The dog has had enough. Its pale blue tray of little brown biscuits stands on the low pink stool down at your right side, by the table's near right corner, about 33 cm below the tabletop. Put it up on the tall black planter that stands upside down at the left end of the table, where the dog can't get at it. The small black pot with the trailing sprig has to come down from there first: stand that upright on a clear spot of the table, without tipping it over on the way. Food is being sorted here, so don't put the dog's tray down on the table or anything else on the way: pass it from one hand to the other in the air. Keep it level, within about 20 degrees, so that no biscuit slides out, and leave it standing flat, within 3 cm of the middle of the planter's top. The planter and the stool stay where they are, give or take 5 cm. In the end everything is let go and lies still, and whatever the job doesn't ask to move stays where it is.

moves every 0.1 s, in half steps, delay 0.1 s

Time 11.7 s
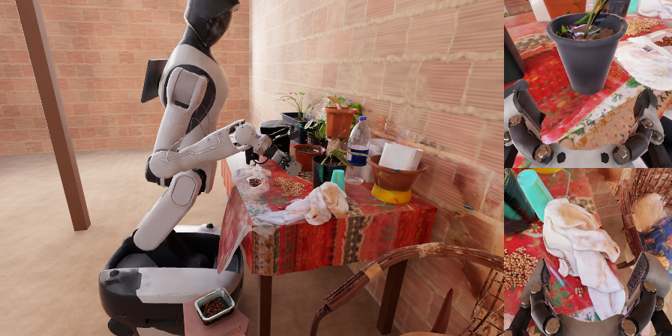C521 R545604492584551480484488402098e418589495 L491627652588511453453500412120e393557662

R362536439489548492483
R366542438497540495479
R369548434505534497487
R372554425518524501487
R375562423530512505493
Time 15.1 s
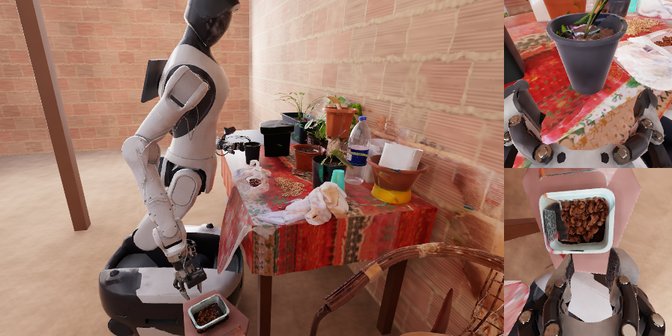C521 R451706443532592477416516448043e404582492 L491627652588511453453500412120e393557662

R490550448499496508495
R493560452499498508495
R503558470
R511550483
R511536496
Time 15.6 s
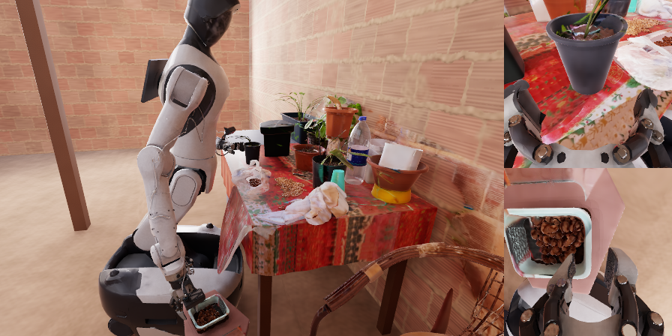C521 R450718433528593477417512445039e420588483 L491627652588511453453500412120e393557662

R510524500
R506512501
R502504500
hold
hold
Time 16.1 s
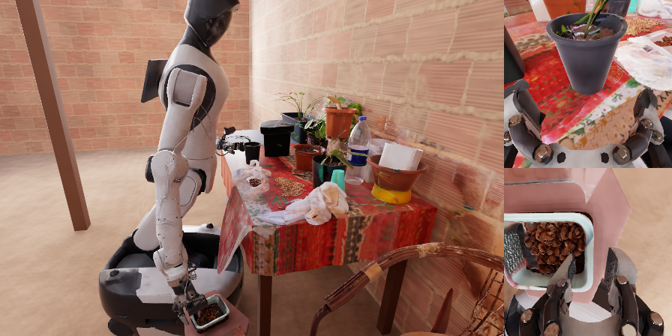C521 R451723433528593477417512446039e432591480 L491627652588511453453500412120e393557662

hold
hold
R500500500500498502461
R500500500500498502461
R498500502502500500474
R496500501502500500494
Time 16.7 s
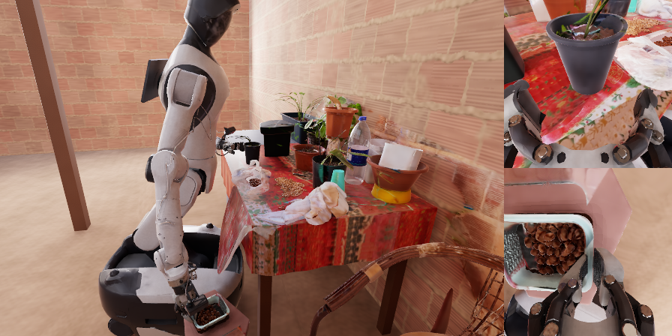C521 R451722433528593477417512445005e431591480 L491627652588511453453500412120e393557662

hold
hold
R500482500505500493500
R500464502511500483496
R498438500511500482496
R494420497511500483500
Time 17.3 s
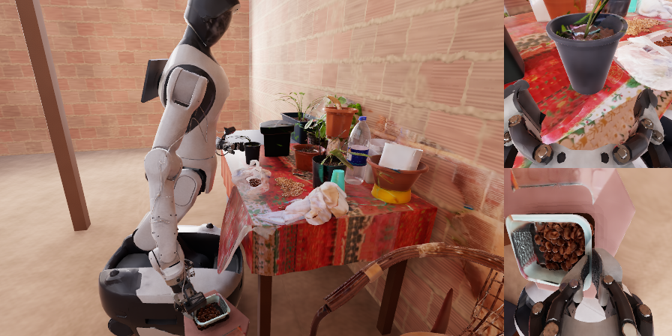C521 R452718434534592483418520446002e424589481 L491627652588511453453500412120e393557662

R499428496506500487500
R497448495501500494500
R500474500
R502488498
R504496499
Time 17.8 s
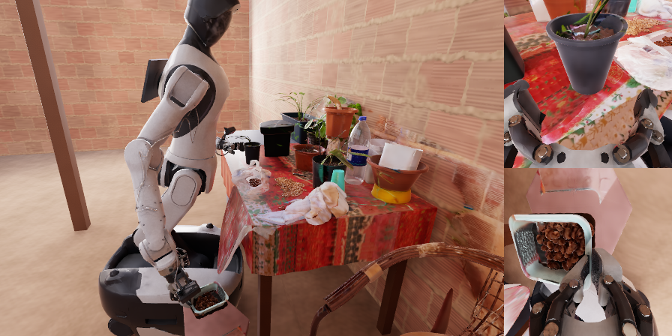C521 R451705434540591486420528447002e408582483 L491627652588511453453500412120e393557662

R504498499
R504498499
R504498499
R504498499
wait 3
R505462497500492498498
R507426493500484498498
R503388484500476500498
R501368484500470500498
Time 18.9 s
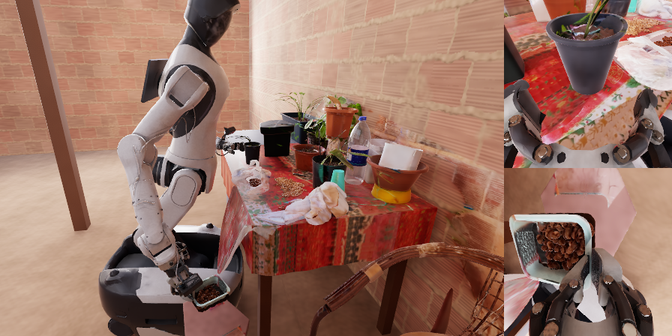C521 R453695433543590491424530442002e402577482 L491627652588511453453500412120e393557662

R503356480498468498498
R501358482500470500498
R501358482500470500498
R503358482500468500498
R506362487500468500498e474430484
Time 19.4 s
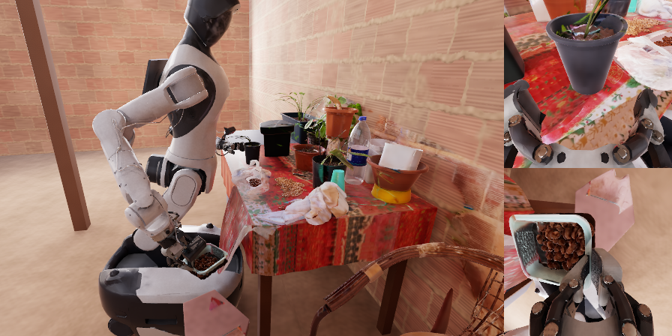C521 R456656429546589505445533423002e388555476 L491627652588511453453500412120e393557662

R512368488498470500498e482442489
R541388511498474500498 L500492502
R564408532498474502498 L500486502
R590428557500472500498 L499450508505500507490
R601438567500474500498e520520477 L496416514508502513490
